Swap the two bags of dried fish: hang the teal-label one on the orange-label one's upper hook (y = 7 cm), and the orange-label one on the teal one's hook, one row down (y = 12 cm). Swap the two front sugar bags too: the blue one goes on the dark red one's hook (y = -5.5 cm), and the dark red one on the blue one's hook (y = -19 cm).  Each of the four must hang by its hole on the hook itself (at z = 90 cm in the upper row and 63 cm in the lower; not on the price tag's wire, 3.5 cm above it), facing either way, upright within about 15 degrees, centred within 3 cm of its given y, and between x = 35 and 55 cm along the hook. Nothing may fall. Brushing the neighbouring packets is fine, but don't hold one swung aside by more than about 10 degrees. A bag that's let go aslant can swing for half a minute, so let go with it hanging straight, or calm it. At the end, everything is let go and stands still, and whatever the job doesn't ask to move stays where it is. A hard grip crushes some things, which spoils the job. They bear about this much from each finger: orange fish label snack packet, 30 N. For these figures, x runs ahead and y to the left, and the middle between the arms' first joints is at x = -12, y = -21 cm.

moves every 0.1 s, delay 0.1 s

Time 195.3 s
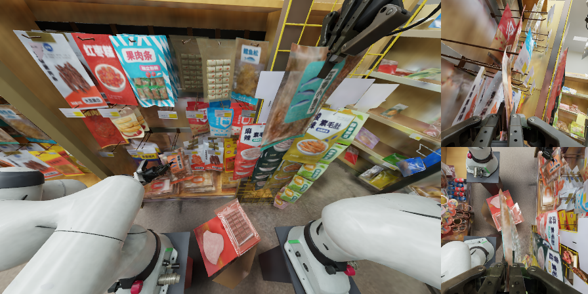C544 R551516322483599498490500600004e595505229 L428659378586464536526470408010e362589279

L499500498
L499500498
L499500497
L500500497
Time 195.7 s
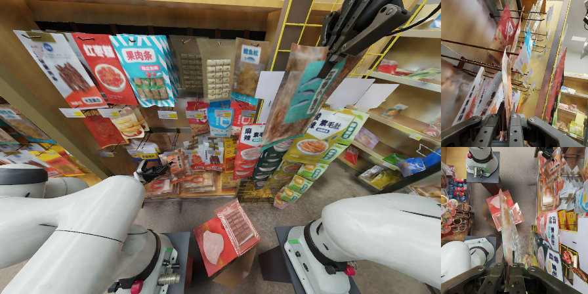C544 R551516322483599498490500600004e595505229 L427659378587465535525470408010e362588280

L500500498
L501500498
L501500498
L501500498
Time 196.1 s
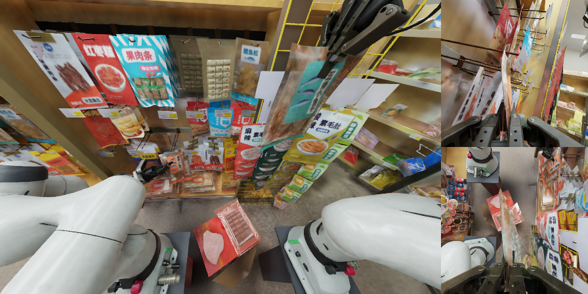C544 R551516322483599498490500600004e595505229 L427659377587465534524470408010e362587281

L501500499
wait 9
L500502503500498499500
L499503505
L499504508502498500500
L498505512503498500500e504504514
L497506514505499502500e506505518
L497506516507499503500
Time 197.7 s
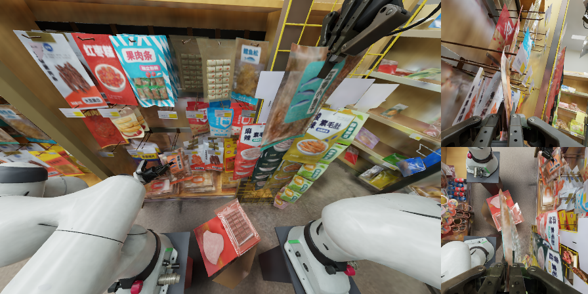C544 R551516322483599498490500600004e595505229 L427659378586464535527473408010e363587282

L496506518512501505500
L495507520515501507500
L496506518513501505500e511509528
L498506514509502504500e510507526
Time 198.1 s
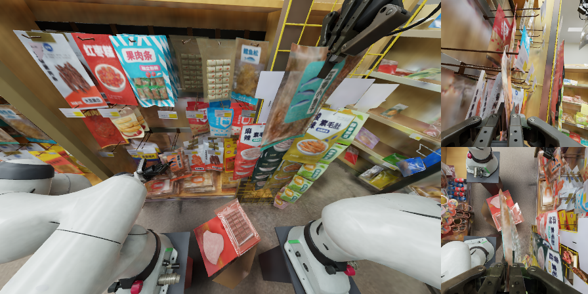C544 R551516322483599498490500600004e595505229 L426660381588465533529485405010e364588285

L499505510505503502500
L499504508503502501500
L499504507
L499504507
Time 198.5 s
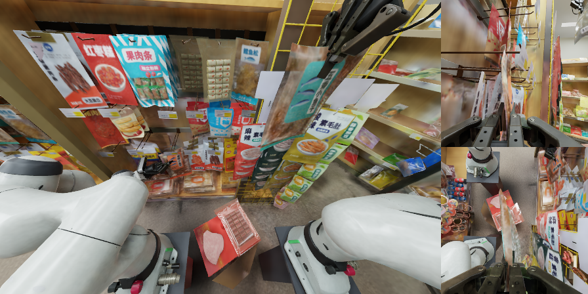C544 R551516322483599498490500600004e595505229 L426660382589466530528490404010e365588288

L499504506
L499504506
L499503505
L499502503
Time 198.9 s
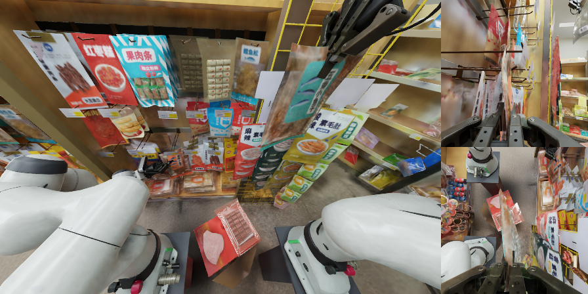C544 R551516322483599498490500600004e595505229 L426660383589465528527491404010e366589290

L499502501
hold
hold
hold
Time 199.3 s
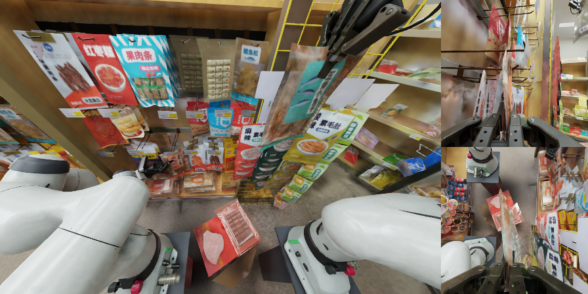C544 R551516322483599498490500600004e595505229 L426661384589465528527491404010e366590291

hold
hold
hold
hold
L499500500499499500518
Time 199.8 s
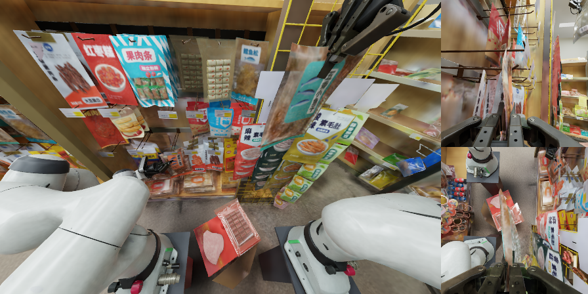C544 R551516322483599498490500600004e595505229 L426661384589465528527491404010e366590291

L499500500499499500518
L499500500499500500517
L500495498500501499506
L502494499
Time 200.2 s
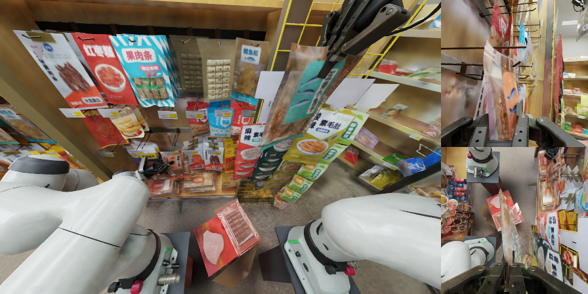C544 R551516322483599498490500600004e595505229 L425662384589467530529490405028e366590290

L503493499
L503493499
L503494499
L503496498
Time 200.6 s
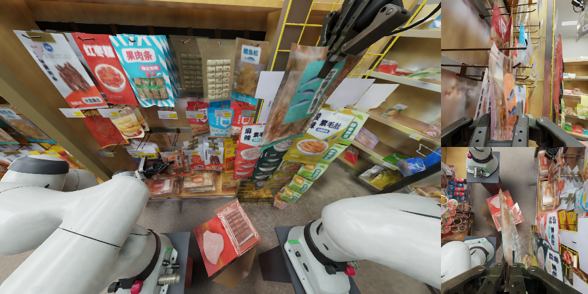C544 R551516322483599498490500600004e595505229 L425661384589466530528491405028e366590290

L502498498
L501499498
L504500497500496500508
L506500495500490500508
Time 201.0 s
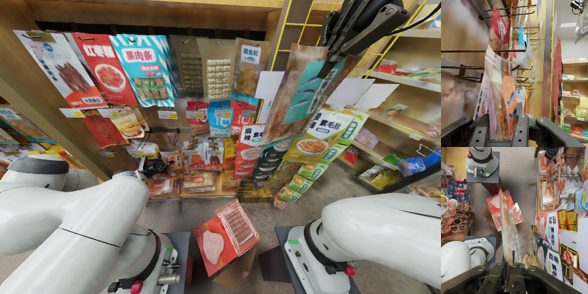C544 R551516322483599498490500600004e595505229 L426661384589465529528490404029e365590289

L505500492500483501527
L502499488501478501520
L491498482501477502523
L482497478501479503511e486487444
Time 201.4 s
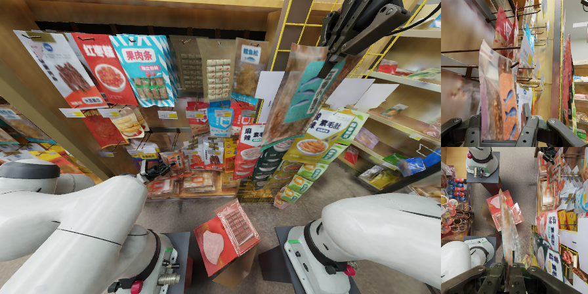C544 R551516322483599498490500600004e595505229 L427661383582463543542489410056e363589282

L469498475500483504500e488488445
L460498473500486504500
L456499468500492504500
L457502464501496506500
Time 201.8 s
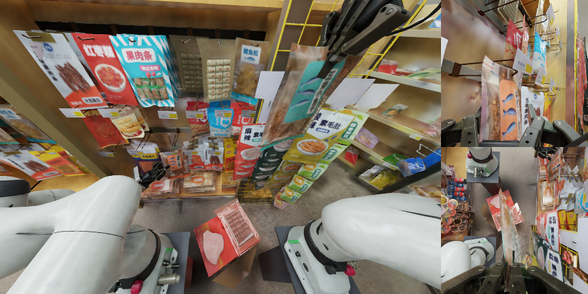C544 R551516322483599498490500600004e595505229 L415660376573462557557487419060e361587268

L479490467498501512500e496467466
L499477473496504517500e497447466
L515464479493505520500
L525457481491505523500
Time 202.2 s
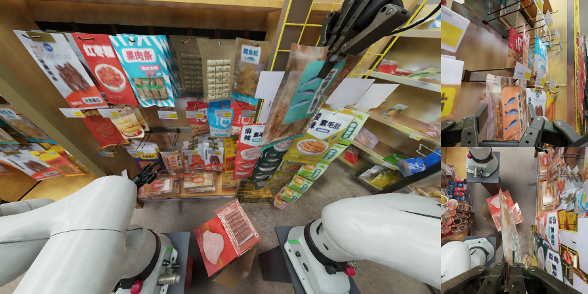C544 R551516322483599498490500600004e595505229 L409655371575469558559492420060e360579258

L531457478489506525500e510408469
L531460475488506526500e517406470
L533462476489506524500
L533466478490505522500
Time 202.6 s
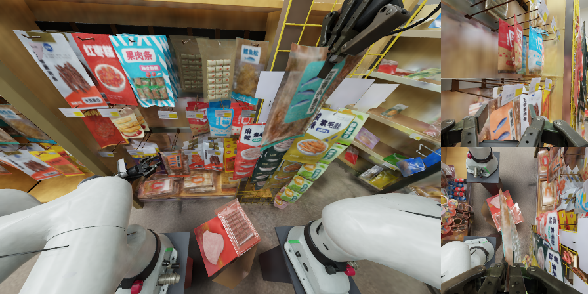C544 R551516322483599498490500600004e595505229 L416639369581488557557498418060e362558251

L541473487491506518500
L547478498492506514500e516457496
L553481510494506510500e507479505
L557482519496506506500
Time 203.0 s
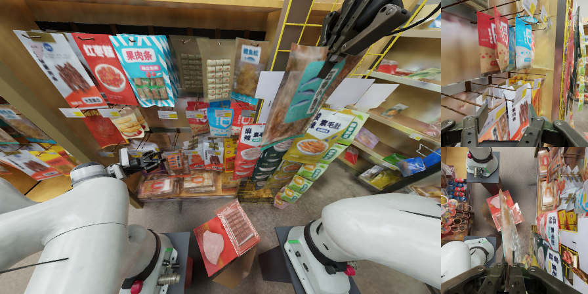C544 R551516322483599498490500600004e595505229 L430629368586504551551500414060e367543249

L558481524498506503500
L558481528499505501500
L559481533500505501500e490517532
L559480535500505500500e489522536
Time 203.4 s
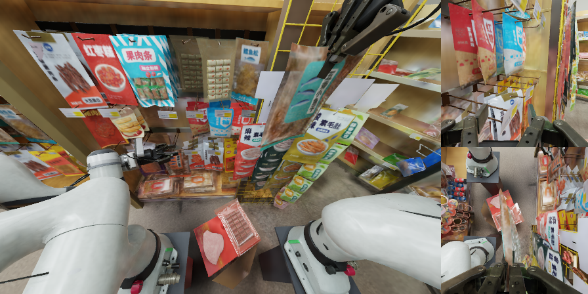C544 R551516322483599498490500600004e595505229 L447623374590508544544500410060e367541255

L559478536500504499500
L559477536500504498500
L558479538500503498500
L557481540500503498500
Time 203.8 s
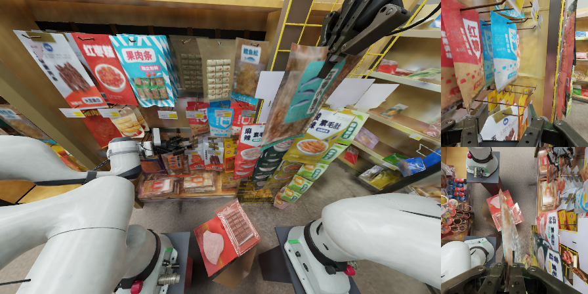C544 R551516322483599498490500600004e595505229 L466616382593509537537500407060e365544267

L549487542
L543493542500500498500e499534551
L532497536e499533540
L523498531500498497500
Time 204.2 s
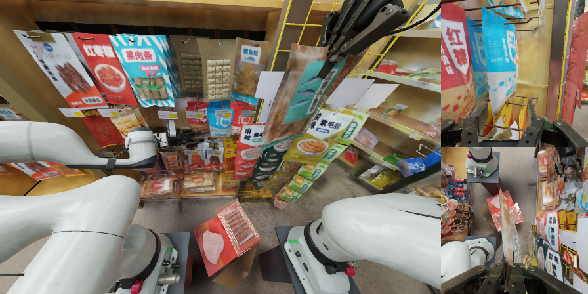C544 R551516322483599498490500600004e595505229 L481613391594511533533500406060e366548280

L512499522501498497500
L504499516501498497500
L500501511501497498500
L499502508
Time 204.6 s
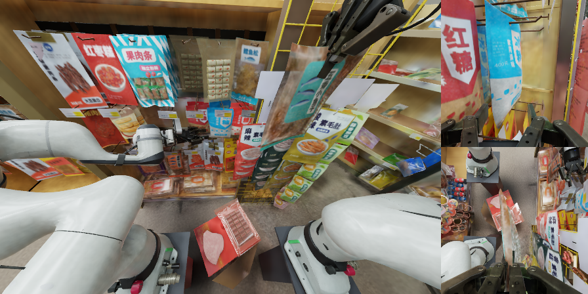C544 R551516322483599498490500600004e595505229 L484612395594509533533500406060e366552285

L499502507
L500502507
L500501506
L501501505
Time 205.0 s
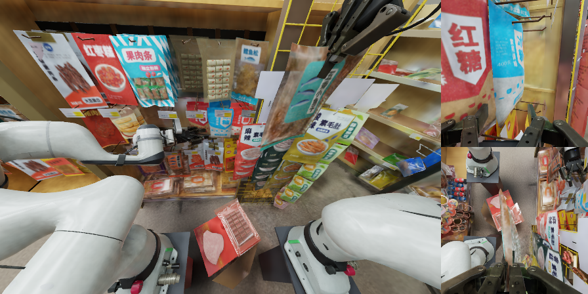C544 R551516322483599498490500600004e595505229 L484612396593509535535499406060e366553286

L501501503
L501501502
L501502500
L500502500
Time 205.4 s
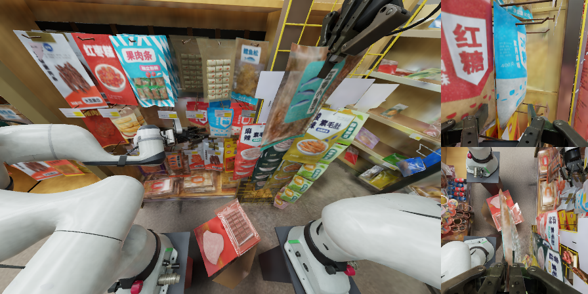C544 R551516322483599498490500600004e595505229 L484612397593507536536499407060e365556286

L500502499
hold
hold
hold
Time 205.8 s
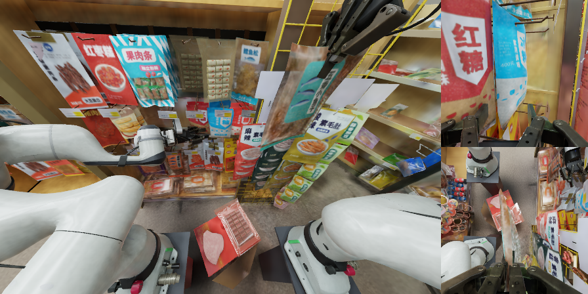C544 R551516322483599498490500600004e595505229 L484612397593507536536500407060e365556286

L510501503
L520501507
L529501510
L535498514
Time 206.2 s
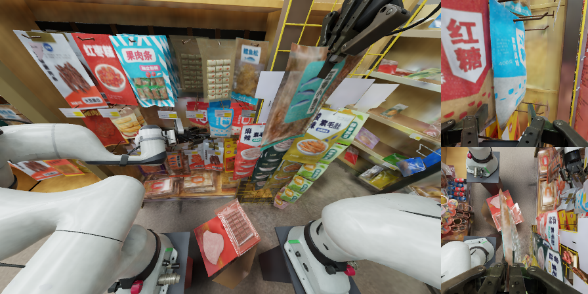C544 R551516322483599498490500600004e595505229 L487614397593509535535501406060e366557289

L536496516
L535494517
L533493517500499497500
L532492518500498496500
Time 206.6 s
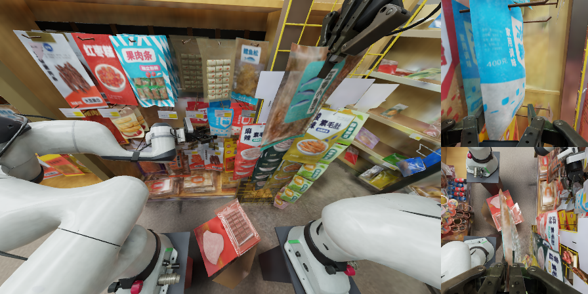C544 R551516322483599498490500600004e595505229 L499615400594511533533501406060e369560298

L522492509500499497485
L514492501500499497485
L505491497500500497486
L500491495
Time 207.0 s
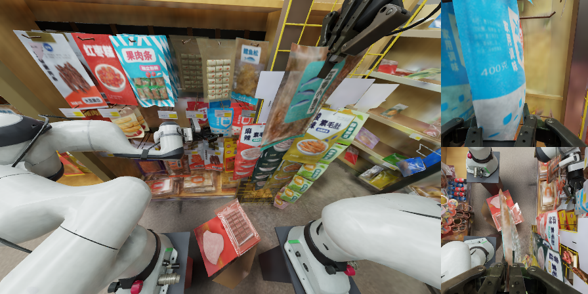C544 R551516322483599498490500600004e595505229 L505615402594510533533500405045e371564304

L498491496500499497460
L498491496500499497460
L498491496500499497460
L498491496501499497471
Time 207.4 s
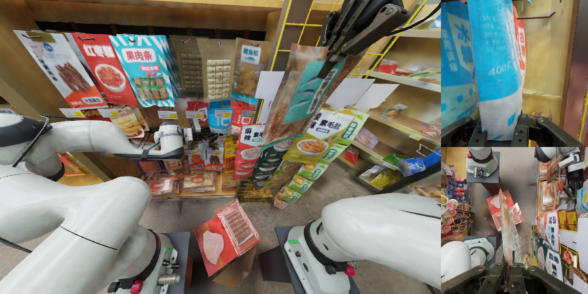C544 R551516322483599498490500600004e595505229 L505615402594510533533500406017e371564304

L498491496501499498483
L498491496501499498485
L498491497500499498486
L499492498501500498486
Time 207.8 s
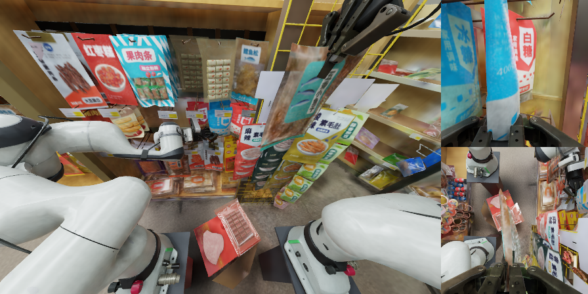C544 R551516322483599498490500600004e595505229 L505614401594509533533500406014e371565303

L501492499
L501493500
L501495501
L501498501
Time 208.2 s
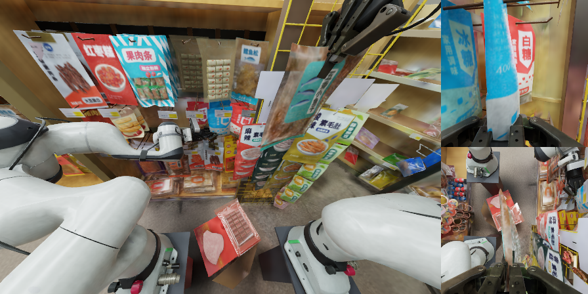C544 R551516322483599498490500600004e595505229 L505613401594508534534500406014e370565302

L501498500
L501497500
L501497500
L501497500
L501497500
L501497500
L501497500
L501497500
L501498500
L501498500
L502501500
L503504500
L505503492498502500490
L506503484495503499490
L508503474493504498490
L508503466491505498490
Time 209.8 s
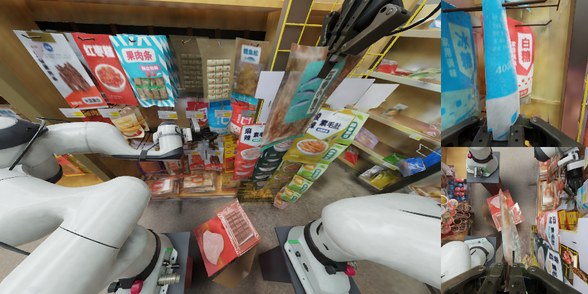C544 R551516322483599498490500600004e595505229 L506612399594507533533498406014e370565301

L507503460491506498490
L507503456491506499490
L504504464493505500490
L502506474495504502490
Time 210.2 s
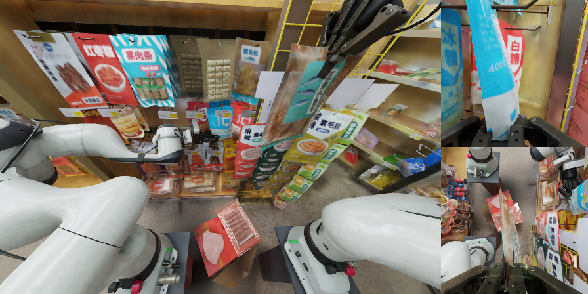C544 R551516322483599498490500600004e595505229 L508611390596505529529489405014e369565299

L500507484497503503490
L499507491497502503490
L499508493498502503490
L499508494498502503490
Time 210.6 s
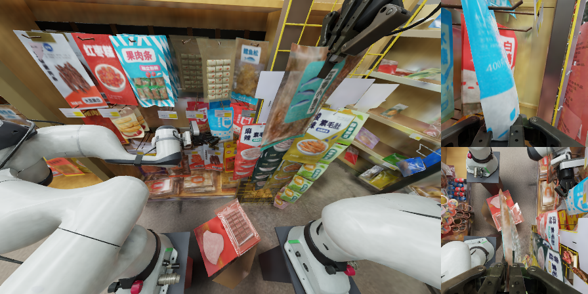C544 R551516322483599498490500600004e595505229 L508611388596505528528488405014e368563297

L499508494498501503490
L499508496498501503490
L498507498
L498505501
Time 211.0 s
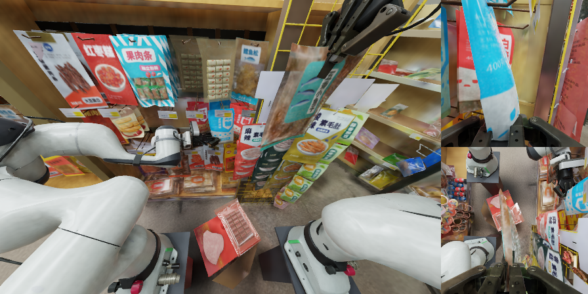C544 R551516322483599498490500600004e595505229 L508612386596507526527488404014e369561297

L498503502
L499502502
L500501502
L500501502
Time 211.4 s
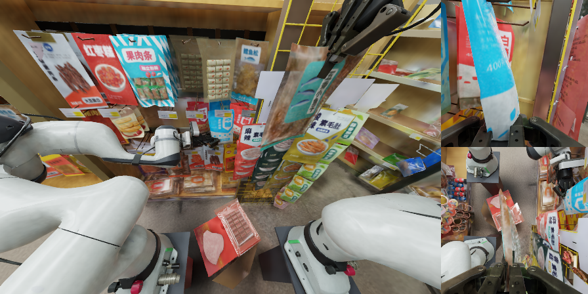C544 R551516322483599498490500600004e595505229 L508613386596508526527487405014e369560297

L500500502
L500500502
L502498502501499498490
L503496502502499496490
L502496502504500497490
L501497502507500498490
L500498503509501499490
L499498502511501500490
L499498503509501500490
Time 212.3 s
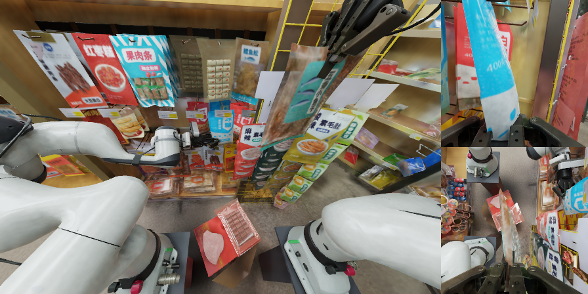C544 R551516322483599498490500600004e595505229 L508613385596508525526490404014e369560297

L500497503508500500490
L500497503507500499490
L500497503506500499490
L500497503505500499490
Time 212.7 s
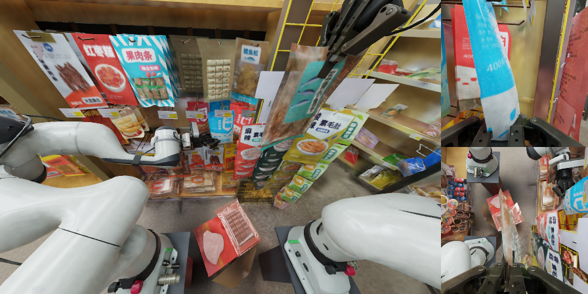C544 R551516322483599498490500600004e595505229 L508613385596508525526492404014e369560297

L500496503505500499490
L500496503504500499490
L500496502503500498490
L500498502
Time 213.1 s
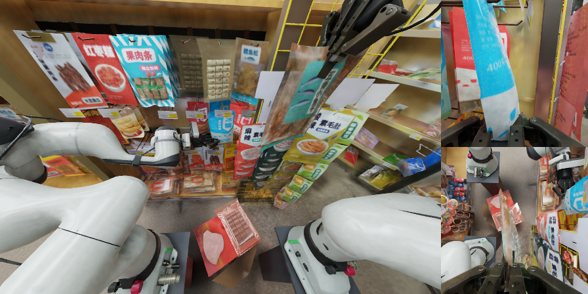C544 R551516322483599498490500600004e595505229 L508613386597507525525496403014e368561297

hold
hold
hold
hold
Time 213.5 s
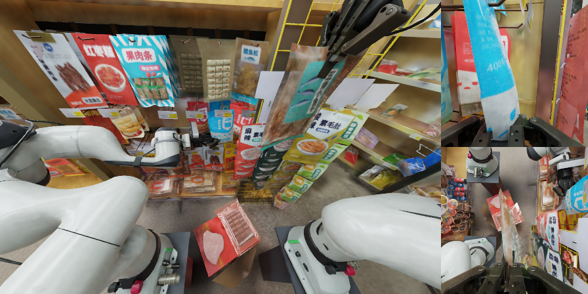C544 R551516322483599498490500600004e595505229 L508612386597504526526496403014e368563297

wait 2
L501500496497500500490
L502500492495500500490
L503500489495500500490
L503500485495500500490
L502499484495500500490
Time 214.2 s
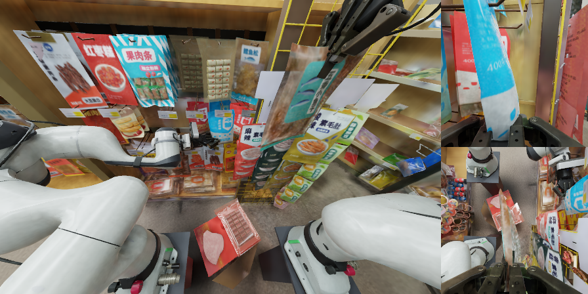C544 R551516322483599498490500600004e595505229 L508612385597504525525496403014e368564297

L501498485495499500490
L500497486496499500490
L500495487496499500490
L501495488496499500490
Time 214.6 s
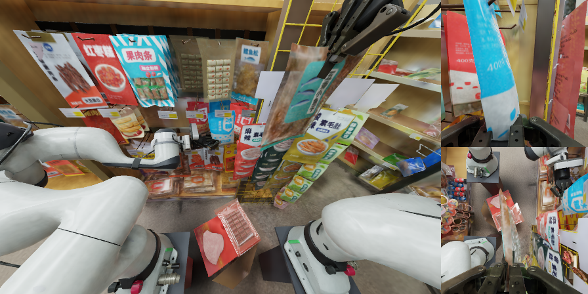C544 R551516322483599498490500600004e595505229 L509612382597504524524495403014e367564295

L501494488496498500490
L501496487496498501490
L501497486496498501490
L502498482496498500490
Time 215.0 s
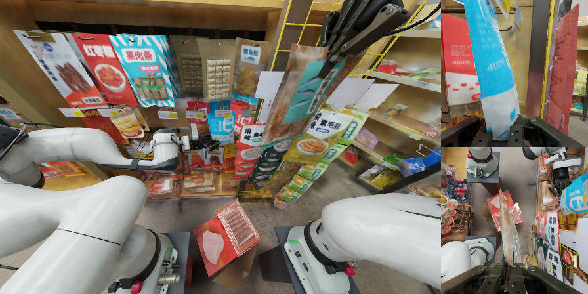C544 R551516322483599498490500600004e595505229 L509611379597504524524496403014e366564293

L502499479496498500490
L502499483496498500490
L501498488497498500490
L501498493497498500490
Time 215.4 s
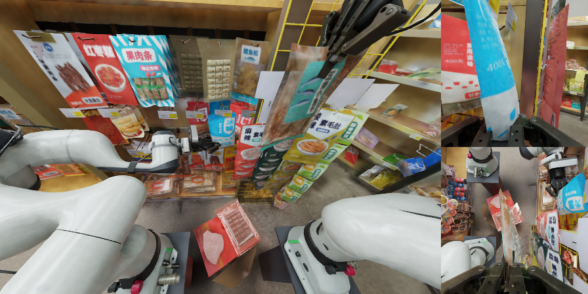C544 R551516322483599498490500600004e595505229 L509611375597505524524494403014e365564291

L501498496497498500490
L501499496497498500490
L501499496497498500490
L501499496
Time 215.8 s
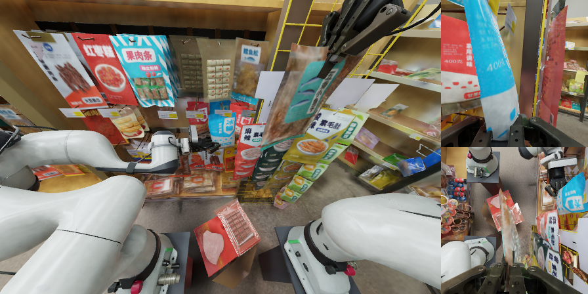C544 R551516322483599498490500600004e595505229 L509611375597505524525493403014e365564291

L500500497
hold
hold
hold
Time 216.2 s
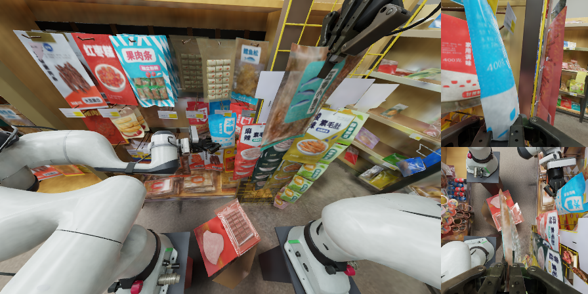C544 R551516322483599498490500600004e595505229 L509610374597505525526492404014e365564290

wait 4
L496501490
L491502479502500500490
L475503476
L460503476
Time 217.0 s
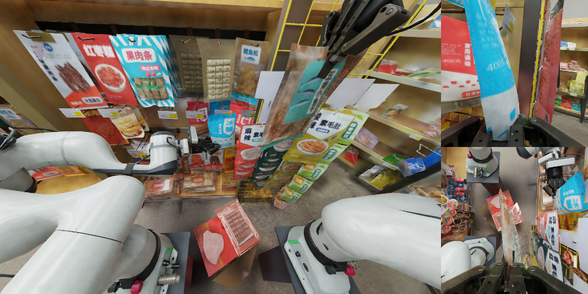C544 R551516322483599498490500600004e595505229 L508610371597505526526493404014e364563285

L442504481
L431507483500503503490
L426513483499505505490
L426517481497506507490e516433452
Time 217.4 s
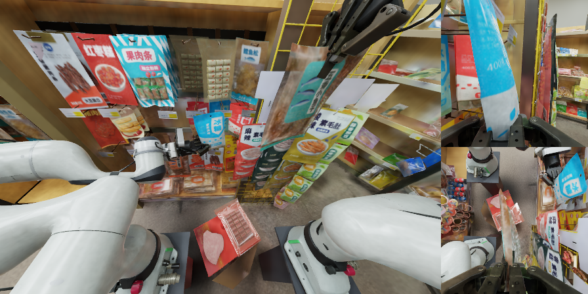C544 R551516322483599498490500600004e595505229 L490607370595497530530496405014e362557270

L428519481495507507490
L429519484494507507490
L429517487494507506490
L428516488494507506490
